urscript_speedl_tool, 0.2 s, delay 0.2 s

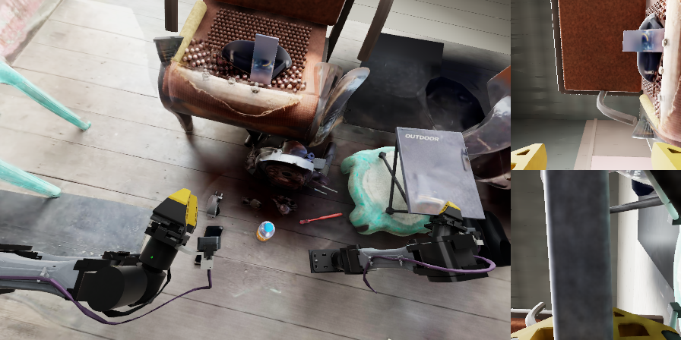R 706 738 170, 42 -2 91, 3 100 1, 10. L -101 460 113, 39 -6 92, 1 100 6, 56. Camera 1057, 6 93 36, 100 -7 0

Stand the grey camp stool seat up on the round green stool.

speedl(in_tool([-0.001, -0.004, -0.001, 0.01, -0.01, -0.01]), a=5) # right
rq_move(255) # right
speedl(in_tool([0.000, 0.000, 0.000, 0.00, 0.00, 0.00]), a=5) # left
rq_move(101) # left
